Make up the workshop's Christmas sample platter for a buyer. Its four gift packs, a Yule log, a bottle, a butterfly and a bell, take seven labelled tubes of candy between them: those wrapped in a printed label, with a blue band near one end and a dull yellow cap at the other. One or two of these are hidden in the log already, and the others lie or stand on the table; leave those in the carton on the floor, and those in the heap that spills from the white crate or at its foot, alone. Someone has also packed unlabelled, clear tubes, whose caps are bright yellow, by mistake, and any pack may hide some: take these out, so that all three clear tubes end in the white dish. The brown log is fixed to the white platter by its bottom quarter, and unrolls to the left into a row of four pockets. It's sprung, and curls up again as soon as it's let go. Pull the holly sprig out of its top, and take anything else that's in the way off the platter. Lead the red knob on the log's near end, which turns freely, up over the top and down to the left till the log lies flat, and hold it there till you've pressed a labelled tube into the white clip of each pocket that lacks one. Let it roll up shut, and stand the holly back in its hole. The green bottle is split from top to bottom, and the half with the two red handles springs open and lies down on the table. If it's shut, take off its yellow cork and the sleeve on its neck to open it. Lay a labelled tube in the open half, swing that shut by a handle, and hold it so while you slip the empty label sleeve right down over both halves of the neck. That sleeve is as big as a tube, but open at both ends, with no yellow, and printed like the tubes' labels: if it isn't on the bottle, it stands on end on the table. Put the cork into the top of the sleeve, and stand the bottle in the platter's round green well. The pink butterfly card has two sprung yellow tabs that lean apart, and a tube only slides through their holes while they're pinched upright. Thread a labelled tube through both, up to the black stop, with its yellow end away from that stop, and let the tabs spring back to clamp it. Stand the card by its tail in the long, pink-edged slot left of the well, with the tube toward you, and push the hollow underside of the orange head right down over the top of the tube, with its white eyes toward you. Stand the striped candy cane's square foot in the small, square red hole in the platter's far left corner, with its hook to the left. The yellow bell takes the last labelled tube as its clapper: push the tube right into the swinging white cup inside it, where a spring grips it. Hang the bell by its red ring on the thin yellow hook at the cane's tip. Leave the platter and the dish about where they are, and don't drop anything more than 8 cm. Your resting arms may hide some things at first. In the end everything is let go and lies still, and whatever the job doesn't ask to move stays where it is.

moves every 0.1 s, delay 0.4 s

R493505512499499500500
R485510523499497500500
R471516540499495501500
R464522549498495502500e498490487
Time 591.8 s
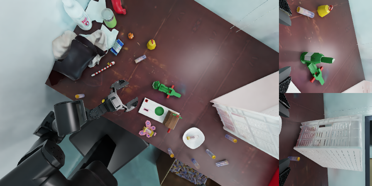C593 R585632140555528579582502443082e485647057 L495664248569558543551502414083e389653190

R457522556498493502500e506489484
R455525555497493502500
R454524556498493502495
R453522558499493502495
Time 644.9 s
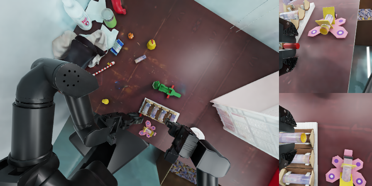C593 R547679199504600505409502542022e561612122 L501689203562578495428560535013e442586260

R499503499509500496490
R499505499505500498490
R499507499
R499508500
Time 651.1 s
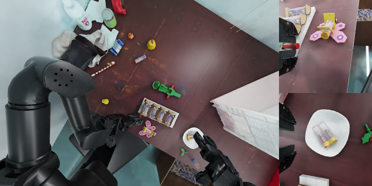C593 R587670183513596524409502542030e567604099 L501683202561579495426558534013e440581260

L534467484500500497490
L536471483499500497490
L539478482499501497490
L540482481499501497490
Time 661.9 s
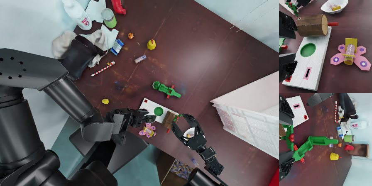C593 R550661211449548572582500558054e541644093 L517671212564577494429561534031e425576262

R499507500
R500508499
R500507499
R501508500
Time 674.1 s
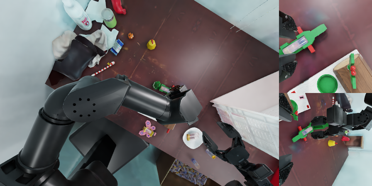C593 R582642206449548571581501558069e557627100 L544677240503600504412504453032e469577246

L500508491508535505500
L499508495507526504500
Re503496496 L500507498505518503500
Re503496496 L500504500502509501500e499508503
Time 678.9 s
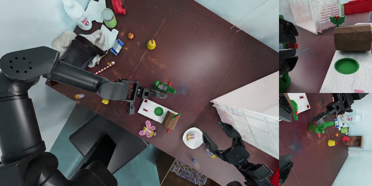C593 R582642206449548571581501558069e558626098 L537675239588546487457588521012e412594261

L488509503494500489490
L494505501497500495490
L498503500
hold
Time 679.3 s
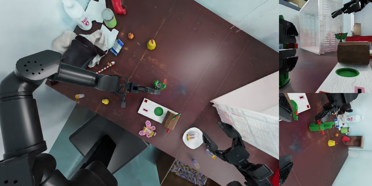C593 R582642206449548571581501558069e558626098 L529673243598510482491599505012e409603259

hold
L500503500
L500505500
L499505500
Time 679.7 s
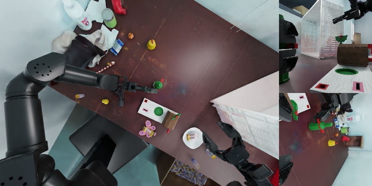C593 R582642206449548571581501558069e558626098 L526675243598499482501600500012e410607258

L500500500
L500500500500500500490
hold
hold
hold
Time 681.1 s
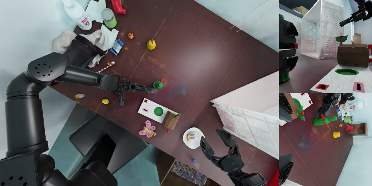C593 R583646195464552578592504539069e552629083 L526675243598499481501600499012e411608258

R496518432494521500484
R497518431494521499488
R498520431494522499487
R499521432494523499491
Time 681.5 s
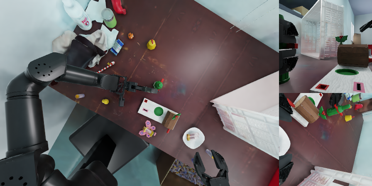C593 R583654168489559580599505509066e536632059 L526675243598499481501600499012e411608258

R502527440493523500493
R505532447493524500500
R506530473495517500500
R506525495497510501500
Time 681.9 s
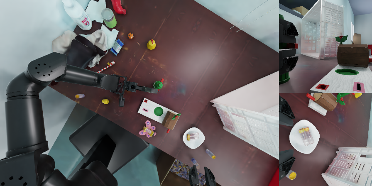C593 R583661141514565575597504478050e513636048 L526675243598499481501600499012e411608258

R503514505500504501500
R500505502
Re500497497
hold
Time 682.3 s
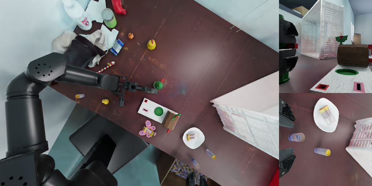C593 R586672124534570563588500452045e496639047 L526675243598499481501600499012e411608258

R501501498
hold
hold
hold
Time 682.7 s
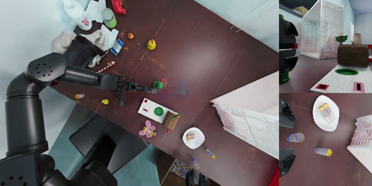C593 R586675126535570562586501450045e496641048 L526675243598499481501600499012e411608258

R501509507
R504517513
R506519516
R508517516
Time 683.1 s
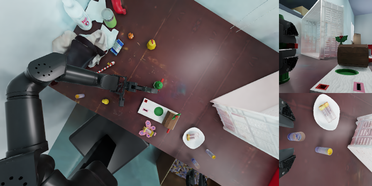C593 R587675126536570561586501449045e497640048 L526675243598499481501600499012e411608258

R505510509
R502503504
R502500500499500500476
R501499500499500500476
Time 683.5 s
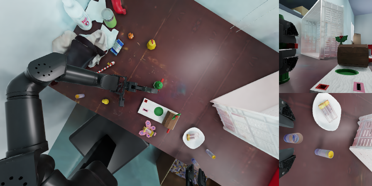C593 R588681130536571561586501449045e498642050 L526675243598499481501600499012e411608258

R501499500500500499480
R501499501500500499492
hold
hold
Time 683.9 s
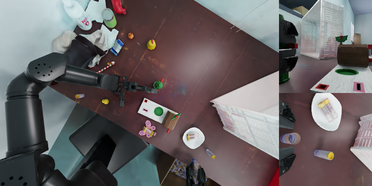C593 R589683132535571561586501449040e500643051 L526675243598499481501600499012e411608258

hold
hold
hold
hold
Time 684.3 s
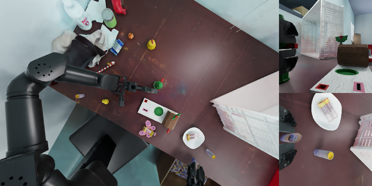C593 R589683132535571561586501449022e500643051 L526675243598499481501600499012e411608258

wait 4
R500489500
R499478501500499500500
R494465515500492499500
R488460527500487500500
R480461544501483499500
R475466555501481499500
R469473562501480500500
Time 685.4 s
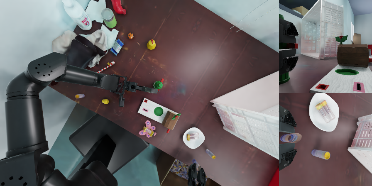C593 R588678133534571561587501451022e504642051 L526675243598499481501600499012e411608258

R470475563501481500500
R468478564501481500500
R470478564500481499500e552488539
R469480563500482499500e550484544
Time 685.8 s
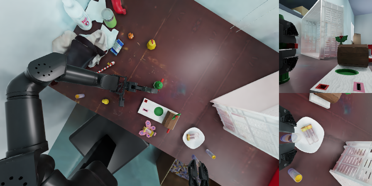C593 R579664151518571568596501473022e520639055 L526675243598499481501600499012e411608258

R472480562500483499500
R470481563500482500500
R469482564500481500500
R469483563500481500500
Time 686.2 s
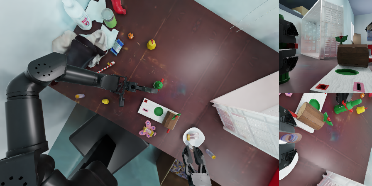C593 R566655176500571571600501500022e540636070 L526675243598499481501600499012e411608258

R469483563500482500500
R469484562500482500500
R469485562499481500500e515462555
R470488562499481500500e509461557
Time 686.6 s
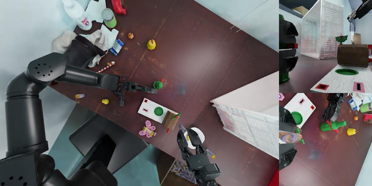C593 R553647201482570569597500525022e555629091 L526675243598499481501600499012e411608258

R472489562499481499500
R472498559499481500500
R474504557499481500500
R485516538499486500500
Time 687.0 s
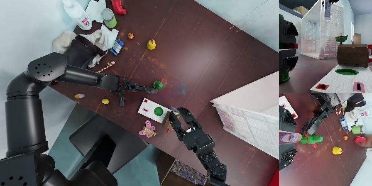C593 R540640227464570562587500550022e561617114 L526675243598499481501600499012e411608258

R494521521499491500500
R501516507498496500500
R499506502
hold
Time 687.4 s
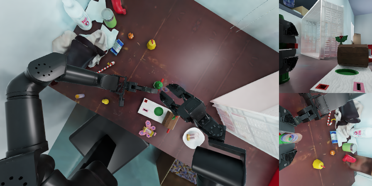C593 R528638248450570551571500570022e557606135 L526675243598499481501600499012e411608258

hold
hold
R498500500500498500500
R498500499500497500500
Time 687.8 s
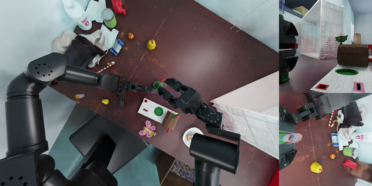C593 R527644253446570546565500576022e554605141 L526675243598499481501600499012e411608258

R499503500
R500505500
R499507500
R499506500
R499506500e502496499
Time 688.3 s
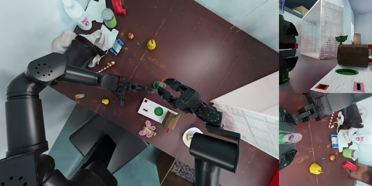C593 R526644253445570545564500577022e554605142 L526675243598499481501600499012e411608258

R499506500e502495499
R502507499
R501507499
R501509499
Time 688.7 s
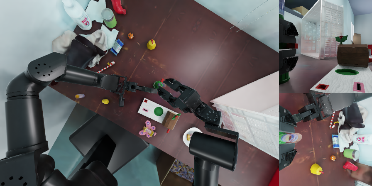C593 R526645253445571545563500577022e554605142 L526675243598499481501600499012e411608258

R501511499
R501512499
R500500500500500500500
R500500500
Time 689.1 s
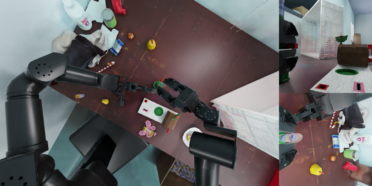C593 R526647254445570545563499578022e554604141 L526675243598499481501600499012e411608258

hold
hold
hold
R500503500
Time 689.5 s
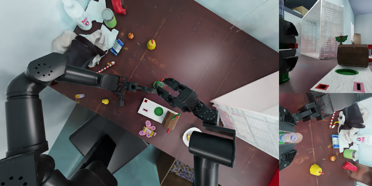C593 R525648254445570545563499578023e554605141 L526675243598499481501600499012e411608258

R500506500
R501508500
R501509499
R502511498
R502513498
R502513498498500500506
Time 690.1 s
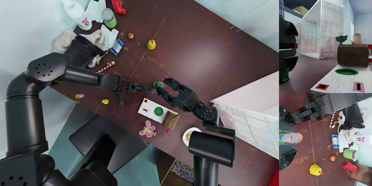C593 R525648254444569546563499578024e554605141 L526675243598499481501600499012e411608258

R502511498e501497500
R502511498e502497499
R503511498
R503511498
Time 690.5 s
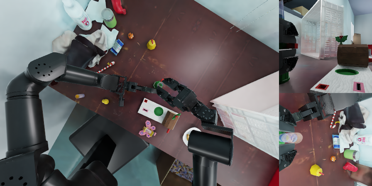C593 R525650254444569546563499578024e554606141 L526675243598499481501600499012e411608258

R503512498
R503513498
R503513498
R502511498
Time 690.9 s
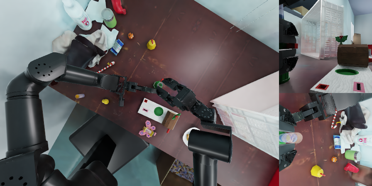C593 R525652254444569545562499578024e554606141 L526675243598498481501600499012e411608258

R501510499
R501508499
R501505499e501497500
R501504499e501496500
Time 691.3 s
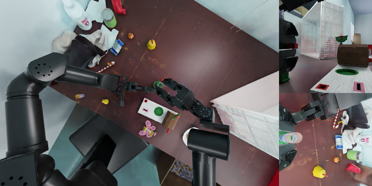C593 R526655254444570545562500578024e554607141 L526675243598498481501600500012e411608258

R501503499
R501502499
R501502499
R501502499
